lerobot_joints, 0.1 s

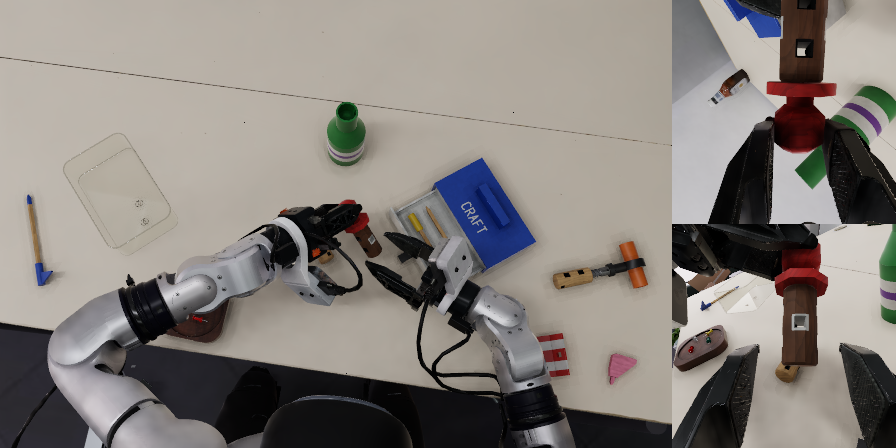R joints -17 -36 18 -7 45 18 40, 289 -27 88, 42 90 -10, 86 -43 -29, 47. L joints -48 58 -49 -23 52 -6 -31, 328 27 125, 62 -61 -49, 10 68 -72, 25. Camera 88 7 970, 25 3 -97, 14 -99 0
{"right_j1.pos": -17.5, "right_j2.pos": -36.1, "right_j3.pos": 17.5, "right_j4.pos": -7.4, "right_j5.pos": 45.4, "right_j6.pos": 18.4, "right_j7.pos": 39.7, "right_grip.pos": 58, "left_j1.pos": -47.7, "left_j2.pos": 58.4, "left_j3.pos": -48.9, "left_j4.pos": -22.6, "left_j5.pos": 52.3, "left_j6.pos": -6.1, "left_j7.pos": -30.7, "left_grip.pos": 31}

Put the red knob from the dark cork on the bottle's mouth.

{"right_j1.pos": -18.7, "right_j2.pos": -34.6, "right_j3.pos": 18.7, "right_j4.pos": -6.9, "right_j5.pos": 45.1, "right_j6.pos": 19.4, "right_j7.pos": 37.9, "right_grip.pos": 57, "left_j1.pos": -47.7, "left_j2.pos": 58.4, "left_j3.pos": -48.9, "left_j4.pos": -22.6, "left_j5.pos": 52.3, "left_j6.pos": -6.1, "left_j7.pos": -30.7, "left_grip.pos": 0}
